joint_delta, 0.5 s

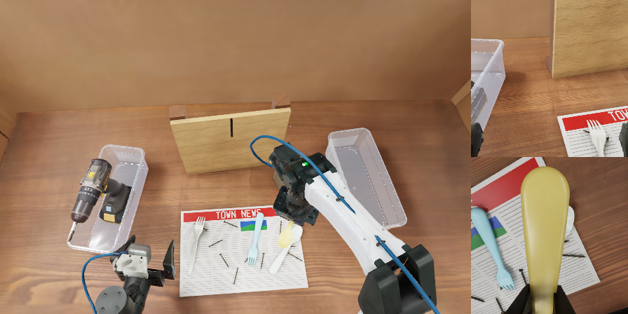R joints 24 102 85 -77 0 50, 286 -128 142, -6 -2 -100, -45 -89 5, 13. L joints 2 2 4 -17 13 2, 230 224 159, 96 -16 -25, -16 -99 2, 95. Camera 45 21 933, 47 -1 -88, -3 -100 -1

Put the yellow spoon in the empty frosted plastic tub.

R237535614459503008487
